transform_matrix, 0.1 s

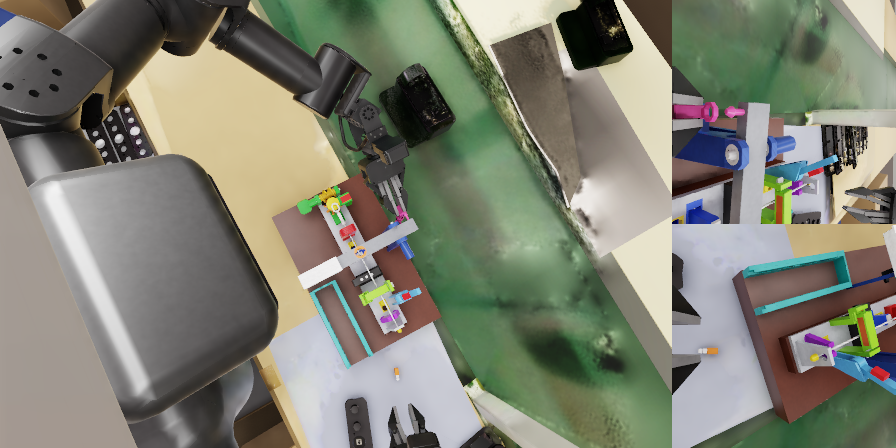R 198 -328 149, 20 55 -81, 94 -34 0, 24. L 396 35 137, -2 -86 -51, -100 2 1, 11. Camera 192 -67 973, 8 16 -98, 88 -48 0
right matrix: 0.276 0.939 0.204 0.198 0.763 -0.344 0.547 -0.328 0.584 0.005 -0.812 0.149; gripper: 0.024
left matrix: -0.003 -1.000 -0.020 0.396 -0.506 0.019 -0.862 0.035 0.863 0.008 -0.506 0.137; gripper: 0.011

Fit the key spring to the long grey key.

right matrix: 0.276 0.939 0.205 0.198 0.763 -0.344 0.547 -0.328 0.584 0.005 -0.811 0.149; gripper: 0.025
left matrix: -0.005 -1.000 -0.018 0.397 -0.506 0.018 -0.862 0.035 0.862 0.005 -0.506 0.139; gripper: 0.000
